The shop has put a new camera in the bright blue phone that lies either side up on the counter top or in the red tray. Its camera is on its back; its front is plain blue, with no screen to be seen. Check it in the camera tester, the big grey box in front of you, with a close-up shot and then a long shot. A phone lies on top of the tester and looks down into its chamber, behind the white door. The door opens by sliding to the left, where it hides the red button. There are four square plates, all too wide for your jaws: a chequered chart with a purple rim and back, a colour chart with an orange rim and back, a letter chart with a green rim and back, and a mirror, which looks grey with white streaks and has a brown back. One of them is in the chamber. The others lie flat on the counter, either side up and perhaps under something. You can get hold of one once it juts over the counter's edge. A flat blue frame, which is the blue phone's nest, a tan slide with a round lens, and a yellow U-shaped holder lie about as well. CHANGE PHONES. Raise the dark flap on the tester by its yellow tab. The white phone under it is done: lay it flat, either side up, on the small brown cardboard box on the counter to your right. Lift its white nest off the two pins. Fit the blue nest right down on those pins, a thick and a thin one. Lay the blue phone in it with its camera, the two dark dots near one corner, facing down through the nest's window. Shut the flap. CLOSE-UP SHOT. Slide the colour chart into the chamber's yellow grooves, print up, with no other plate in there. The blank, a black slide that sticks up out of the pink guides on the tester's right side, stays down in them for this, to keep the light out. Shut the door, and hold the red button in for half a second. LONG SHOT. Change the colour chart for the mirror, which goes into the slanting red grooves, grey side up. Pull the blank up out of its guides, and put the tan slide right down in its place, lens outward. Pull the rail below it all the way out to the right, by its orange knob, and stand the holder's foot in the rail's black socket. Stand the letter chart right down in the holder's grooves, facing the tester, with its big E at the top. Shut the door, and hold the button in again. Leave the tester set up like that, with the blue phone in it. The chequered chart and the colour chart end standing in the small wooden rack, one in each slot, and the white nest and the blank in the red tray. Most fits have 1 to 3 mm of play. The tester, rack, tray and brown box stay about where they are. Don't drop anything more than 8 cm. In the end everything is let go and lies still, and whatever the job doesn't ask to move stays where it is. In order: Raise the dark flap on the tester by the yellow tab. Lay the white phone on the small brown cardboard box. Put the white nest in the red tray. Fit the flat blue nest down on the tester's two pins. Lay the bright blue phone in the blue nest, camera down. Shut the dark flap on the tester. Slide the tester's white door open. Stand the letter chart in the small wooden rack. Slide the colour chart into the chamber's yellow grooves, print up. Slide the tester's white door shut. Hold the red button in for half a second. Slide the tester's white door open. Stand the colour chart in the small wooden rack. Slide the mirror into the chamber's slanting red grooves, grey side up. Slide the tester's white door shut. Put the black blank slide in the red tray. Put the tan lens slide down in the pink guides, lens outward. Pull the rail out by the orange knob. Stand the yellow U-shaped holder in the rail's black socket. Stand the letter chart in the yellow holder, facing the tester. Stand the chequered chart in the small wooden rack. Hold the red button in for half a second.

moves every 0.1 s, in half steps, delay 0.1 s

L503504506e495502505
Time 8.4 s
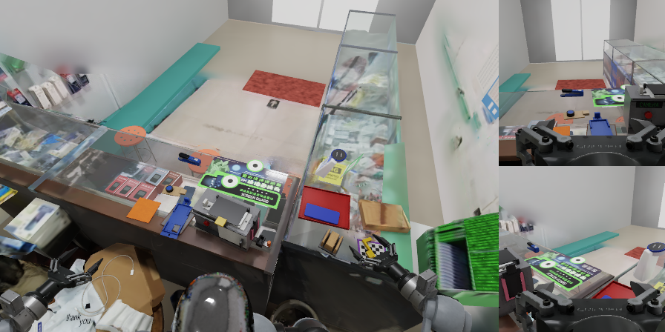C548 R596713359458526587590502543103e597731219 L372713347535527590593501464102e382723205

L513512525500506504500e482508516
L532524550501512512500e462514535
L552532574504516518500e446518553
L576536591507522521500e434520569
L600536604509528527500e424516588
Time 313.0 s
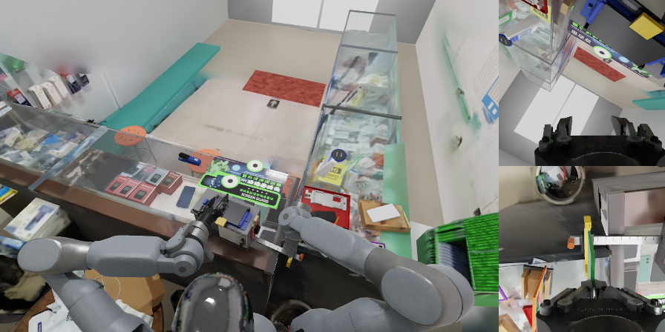C548 R548740371514594531410499543005e581623286 L476704396526533591412547508055e367672325

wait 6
R502506500500498500496
R504512500500496500496
R502518498
R500520496
R500518498
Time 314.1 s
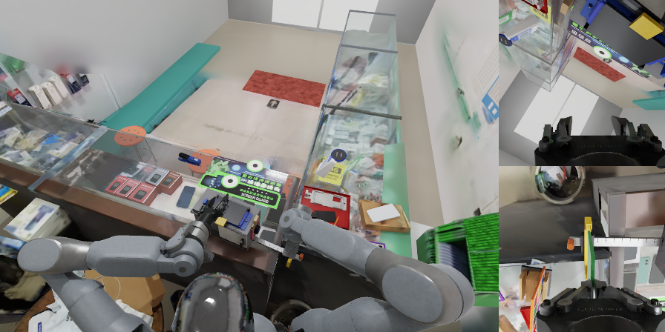C548 R548743370514594532409499541005e582623287 L476704396526533591412547508055e367672325

R502518498
R499512492
R494508485
R497508494494500503496
R501508506490500503496
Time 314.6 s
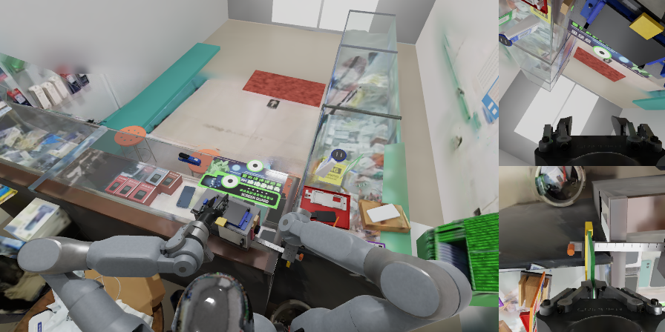C548 R547746369513594530409499541005e582623290 L476704396526533591412547508055e367672325

R506508513489500505496
R506508513489500505496
R505510511492502503496
R505510511
R503514506
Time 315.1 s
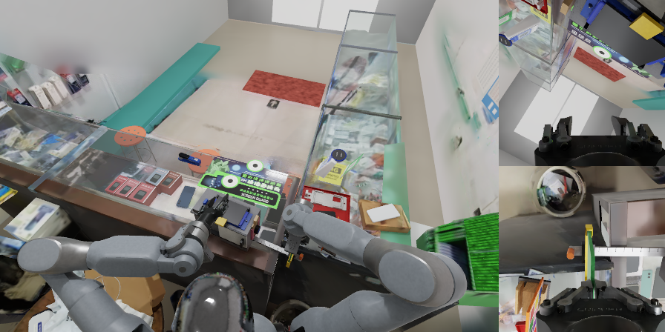C548 R548748371510597523409500541005e583625294 L476704396526533591412547508055e367672325

R502516504
R502512500
R502512498
R502512500
R502514498
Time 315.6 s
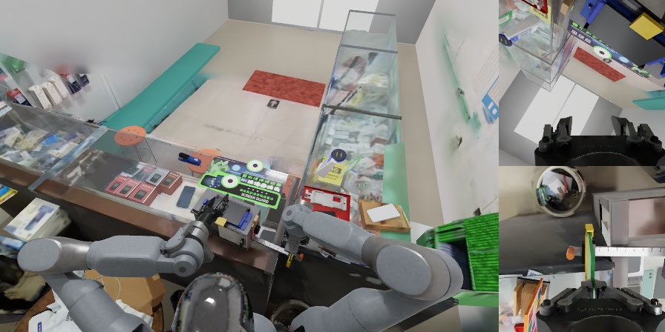C548 R549751372510597523409500541005e583625296 L476704396526533591412547508055e367672325

R502514498
R502514498
R502514498
R502510498
R502506498
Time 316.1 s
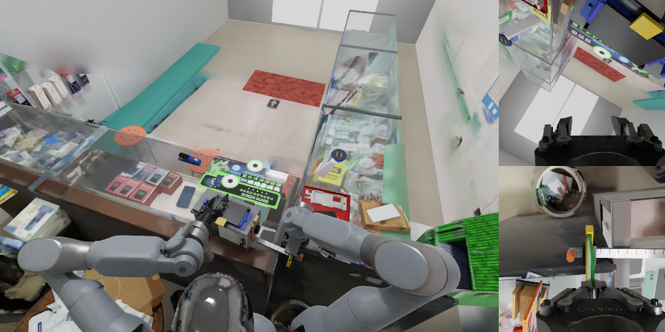C548 R549753372510597523409499541005e583626298 L476704396526533591412547508055e367672325

hold
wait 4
R500500500500500500516
R500500500500500500516
R500500500500500500513
hold
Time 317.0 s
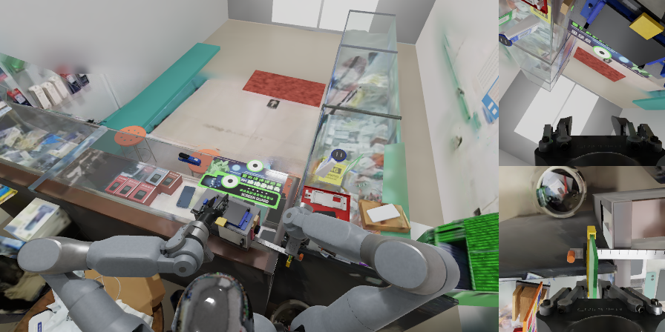C548 R549754371510597523409500541019e583626298 L476704396526533591412547508055e367672325

hold
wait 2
R497478494
R495458491
R491428493
R491408493
